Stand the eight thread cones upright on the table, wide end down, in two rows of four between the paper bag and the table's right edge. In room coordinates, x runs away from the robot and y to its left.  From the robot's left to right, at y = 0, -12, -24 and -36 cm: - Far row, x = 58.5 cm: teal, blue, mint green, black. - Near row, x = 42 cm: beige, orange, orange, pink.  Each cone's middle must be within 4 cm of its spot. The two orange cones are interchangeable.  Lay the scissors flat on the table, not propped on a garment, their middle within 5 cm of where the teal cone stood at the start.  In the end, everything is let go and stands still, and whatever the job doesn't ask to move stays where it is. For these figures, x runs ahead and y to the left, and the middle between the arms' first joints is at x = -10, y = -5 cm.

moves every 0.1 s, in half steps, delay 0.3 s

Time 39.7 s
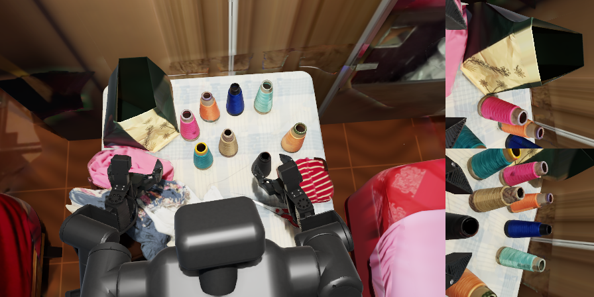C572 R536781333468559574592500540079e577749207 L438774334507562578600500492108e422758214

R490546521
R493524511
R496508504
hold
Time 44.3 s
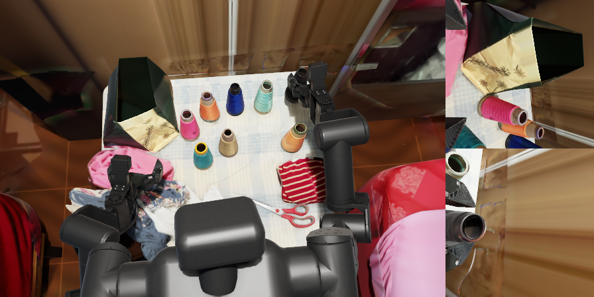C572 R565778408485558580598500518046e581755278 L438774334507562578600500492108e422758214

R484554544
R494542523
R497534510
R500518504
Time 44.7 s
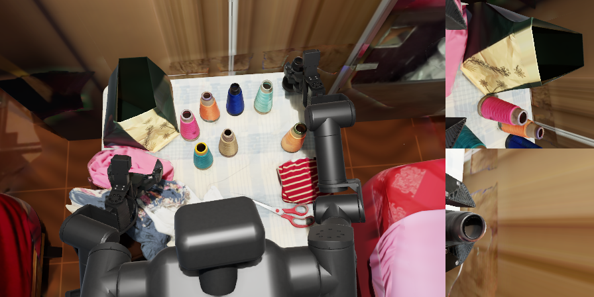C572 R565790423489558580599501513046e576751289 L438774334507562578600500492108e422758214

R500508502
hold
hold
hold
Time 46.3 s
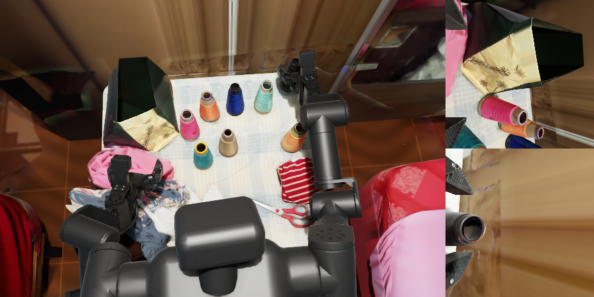C572 R564795426489559580599500513079e575750291 L438774334507562578600500492108e422758214

R488442459502492498500
R472460434502490500500
R447486409498488500500
R432494396498488500500
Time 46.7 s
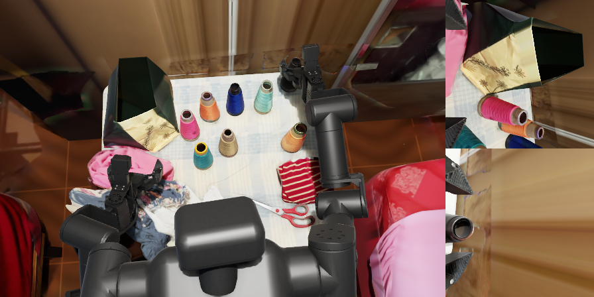C572 R564784424489559580599500514079e578748291 L438774334507562578600500492108e422758214

R421498405500486500500
R424504419500488500500
R434506440500490500500
R437508454498490502500
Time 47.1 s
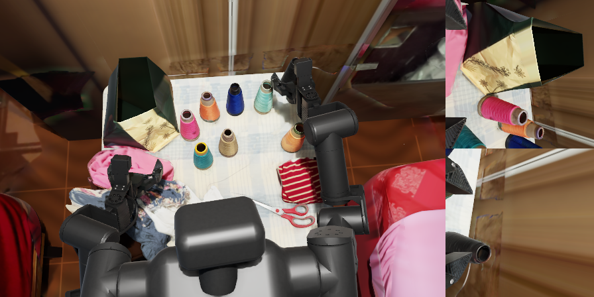C572 R555778409483559579598500521079e580754281 L438774334507562578600500492108e422758214

R464506475
R485504489e506498497
R498502496e510498499
hold
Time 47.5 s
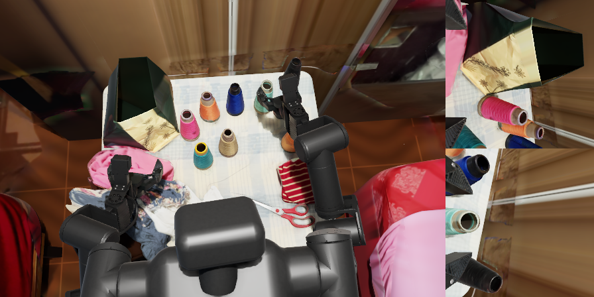C572 R542778396477558578596500528079e577758273 L438774334507562578600500492108e422758214

R498504498
R498504498
R498504498
hold
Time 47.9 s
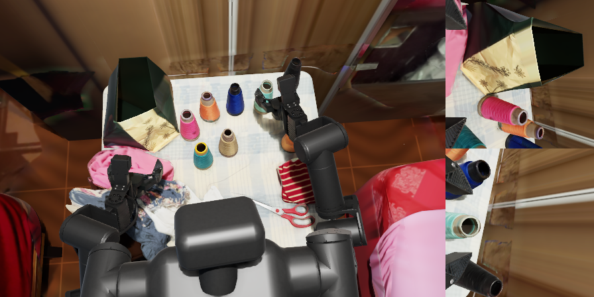C572 R540778395476558578596500529079e578758273 L438774334507562578600500492108e422758214

hold
R495526511
R492548525
R489568533
R487572537
R489560531
R490544523
R495518515
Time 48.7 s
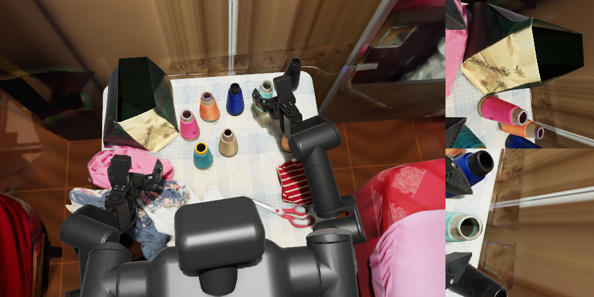C572 R539786399476558578596501529079e578758274 L438774334507562578600500492108e422758214

R498504504
R498496502
R500496502
R500496504e508496503
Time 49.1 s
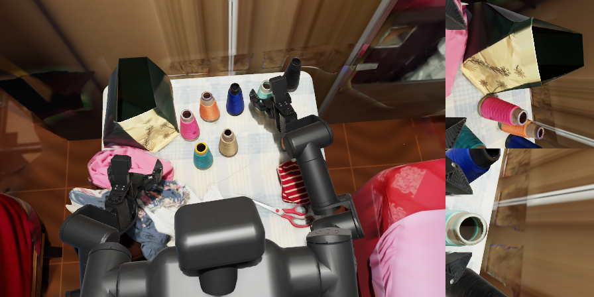C572 R537796404476559577596501529079e576758276 L438774334507562578600500492108e422758214

R500496504
R502498502
hold
hold
hold
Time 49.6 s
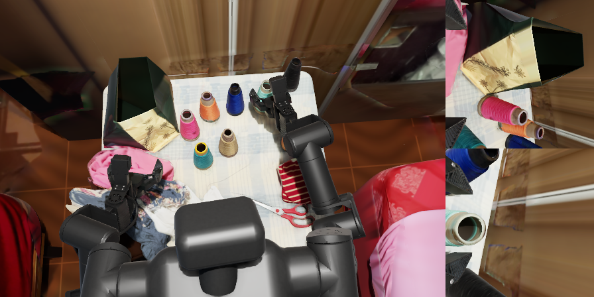C572 R537796404476559577596501529079e577757276 L438774334507562578600500492108e422758214

R500498500500500500460
R498500500500500500460
R498500500500500500460
R498500500500500500473
R498486504500500500480
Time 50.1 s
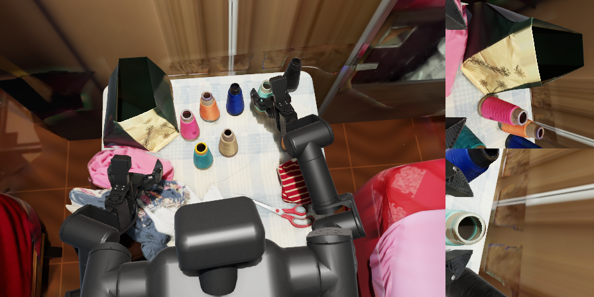C572 R537796404476559577596501529073e577757276 L438774334507562578600500492108e422758214

R499474508500500500480
R498460522502500500480e507486527
R497456534e506482538
R500472524
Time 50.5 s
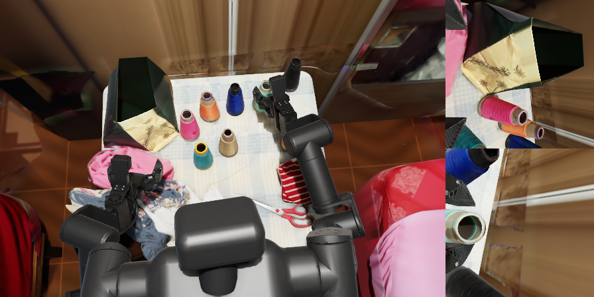C572 R537795404476560577596500529049e577757277 L438774334507562578600500492108e422758214

R499490510
hold
hold
hold
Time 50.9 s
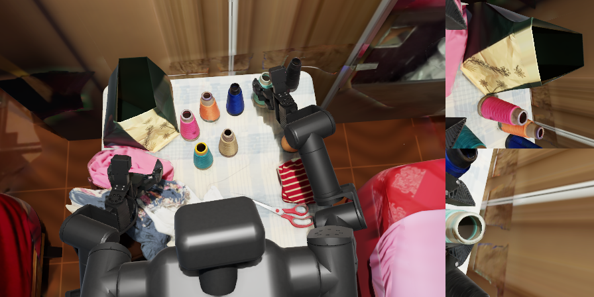C572 R536788408476558578596500529049e577755282 L438774334507562578600500492108e422758214

hold
R496492524
R493484549
R486490564
R484506568
R488528547
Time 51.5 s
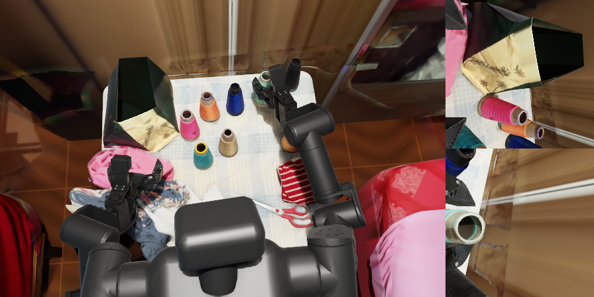C572 R536789409477559577596500529049e577754283 L438774334507562578600500492108e422758214

R493534533
R496532516
R497526506e505492508
R496512502e509494505
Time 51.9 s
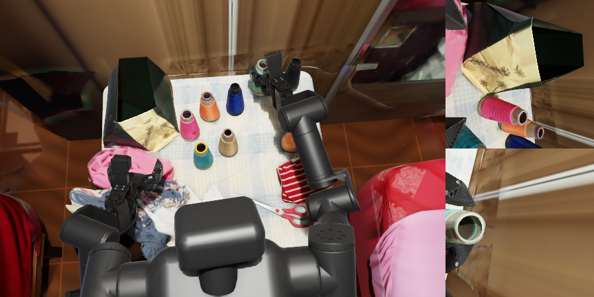C572 R534790421476558578596500529049e572750292 L438774334507562578600500492108e422758214

R504504502
hold
hold
hold
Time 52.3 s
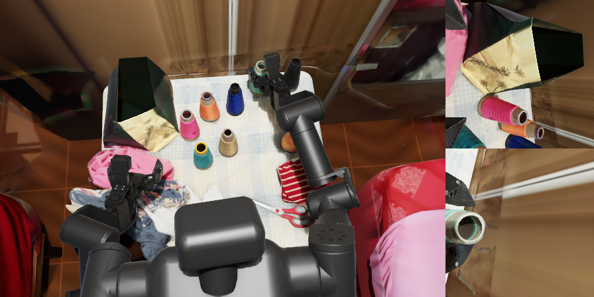C572 R533795423476559577596500529049e572748294 L438774334507562578600500492108e422758214

hold
R500500500500498500532
R500500500500498500532
R500500500500500500527
R500504498500500500512
R506496475
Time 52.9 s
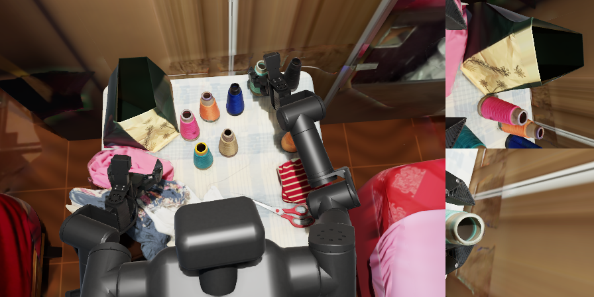C572 R533795424476559577596500530059e573748294 L438774334507562578600500492108e422758214

R514490453
R531478427500504500500
R541472408500506500500e553526423
R552466391500508500500e551528407
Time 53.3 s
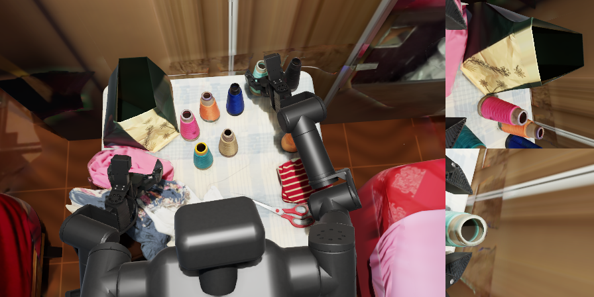C572 R533794422476558577596500530079e573749293 L438774334507562578600500492108e422758214

R561466382500510498500
R565466377500512500500
R566468375500512500500
R569472377500512500500
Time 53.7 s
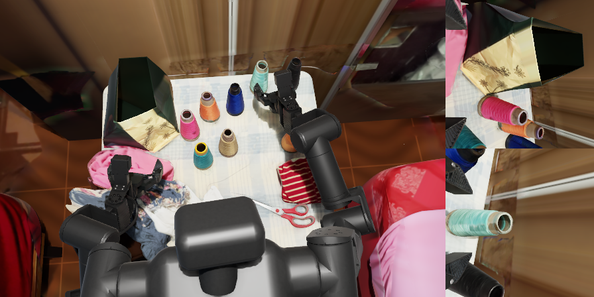C572 R542788402480559578597500525079e583754276 L438774334507562578600500492108e422758214

R569476377500512498500
R563484385498512498500
R552490395498510500500e497492386
R542496414500508500500e495488402
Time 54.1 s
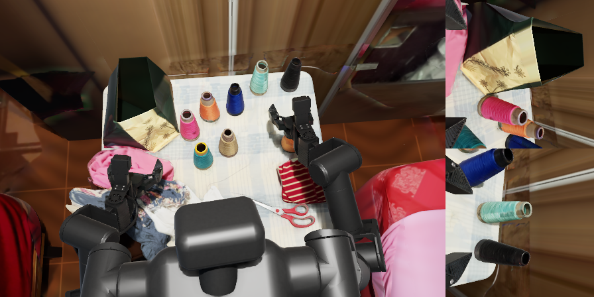C572 R554780378486558580599501517079e589757254 L438774334507562578600500492108e422758214

R533500427500508498500
R518502458
R507502485
hold
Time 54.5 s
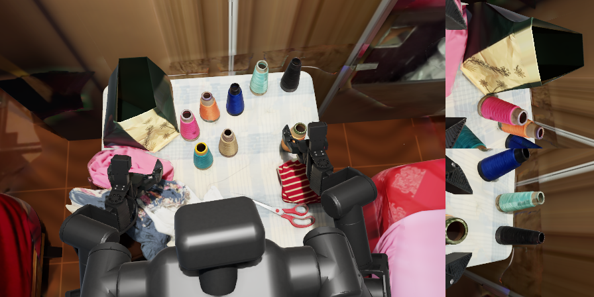C572 R563778361490558581599501511079e589756235 L438774334507562578600500492108e422758214

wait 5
R499522512
R496546524
R491572529
R489578533
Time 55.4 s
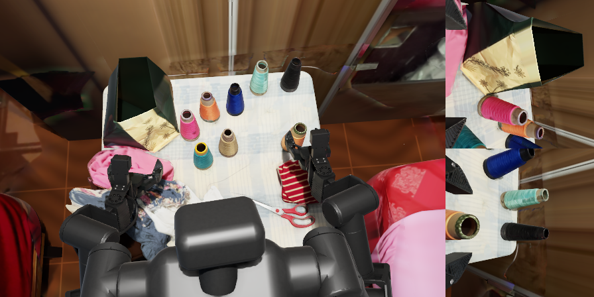C572 R565779357493558581600500509079e589755230 L438774334507562578600500492108e422758214

R489566527
R490550521
R495524513
R498510504
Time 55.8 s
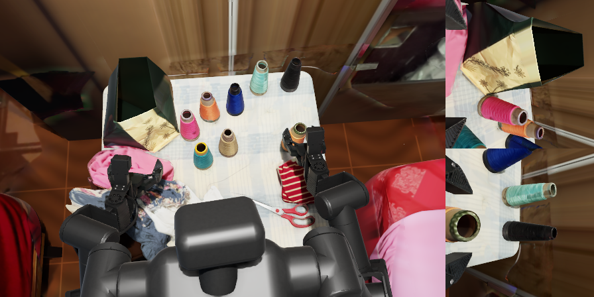C572 R565791363493558581600500509079e590755232 L438774334507562578600500492108e422758214

hold
hold
R498502500498498500460
R498502500500498500460
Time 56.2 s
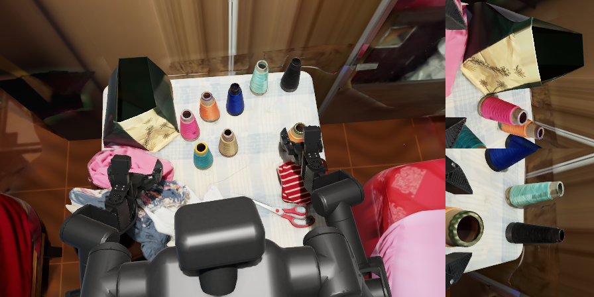C572 R564795365493558581600500509079e590756234 L438774334507562578600500492108e422758214

R500500500500498500460
R500502498498500500473
R496492500498500500476
R492478503500500500476
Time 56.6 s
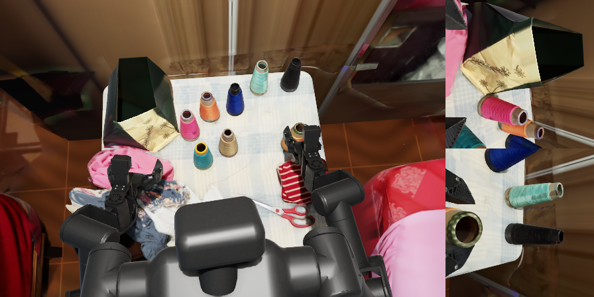C572 R564795365492558581600500510053e590756234 L438774334507562578600500492108e422758214

R481466512502498502476
R472454521502496502490
R480466518
R491478513
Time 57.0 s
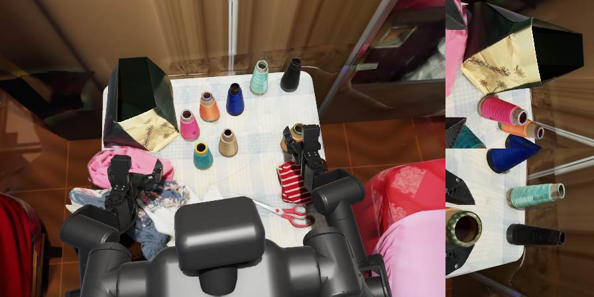C572 R563794365492560580599500510053e590756235 L438774334507562578600500492108e422758214

R498492504
R498494504
R498494504
R498494502
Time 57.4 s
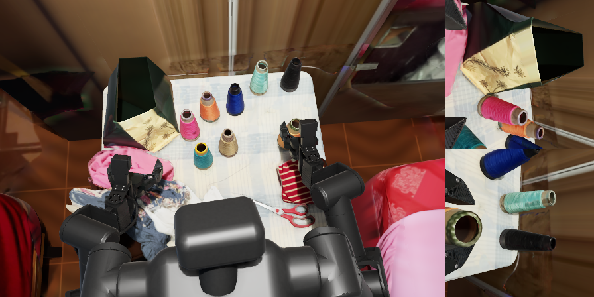C572 R560790367491560580599500512053e589757239 L438774334507562578600500492108e422758214

hold
hold
hold
hold
R479488514500494500490
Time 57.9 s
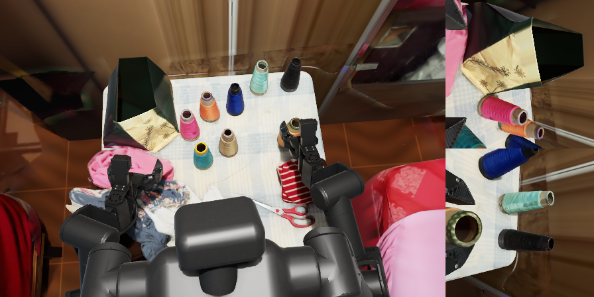C572 R560789367490559580599500512053e588757240 L438774334507562578600500492108e422758214

R458478526500490500490
R434480544502484500490
R421490556502480500490
R423512554500480500490
R432524549500482498490
R451536533500488498490
